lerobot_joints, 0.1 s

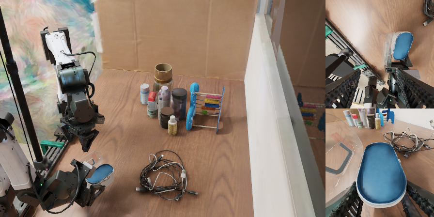R joints 13 87 7 42 -43 -28, 230 -84 57, 42 78 -47, 88 -48 0, 56. L joints -53 98 88 -76 8 -118, 169 -28 189, -7 -14 -99, 88 -47 1, 71. Camera 579 -765 914, -13 80 -59, 99 17 0
{"right_j1.pos": 12.9, "right_j2.pos": 87.4, "right_j3.pos": 6.7, "right_j4.pos": 42.2, "right_j5.pos": -42.6, "right_j6.pos": -28.1, "right_grip.pos": 61, "left_j1.pos": -53.5, "left_j2.pos": 97.8, "left_j3.pos": 88.4, "left_j4.pos": -75.9, "left_j5.pos": 8.2, "left_j6.pos": -117.5, "left_grip.pos": 77}

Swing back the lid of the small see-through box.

{"right_j1.pos": 13.4, "right_j2.pos": 86.7, "right_j3.pos": 7.0, "right_j4.pos": 40.8, "right_j5.pos": -44.8, "right_j6.pos": -28.8, "right_grip.pos": 49, "left_j1.pos": -49.3, "left_j2.pos": 106.8, "left_j3.pos": 97.7, "left_j4.pos": -78.1, "left_j5.pos": 6.0, "left_j6.pos": -114.3, "left_grip.pos": 69}
